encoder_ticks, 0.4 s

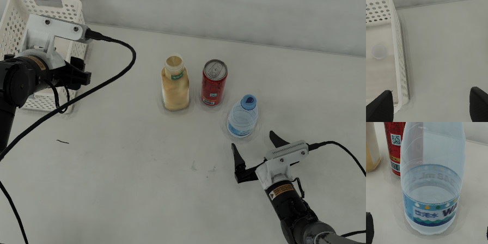R joints 26 108 -31 -2 -53 1, 383 -107 71, 84 41 -34, 44 -90 0, 86. L joints -1 90 -94 -2 63 5, 411 283 287, 59 -1 -81, -10 -99 -6, 58. Camera 89 13 931, 35 5 -93, 15 -99 0
2339,3272,1695,2026,1445,2054,86,2037,3068,980,2021,2764,2110,58

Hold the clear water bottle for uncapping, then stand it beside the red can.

2341,3376,1545,2026,1451,2056,87,2037,3068,980,2021,2764,2110,58
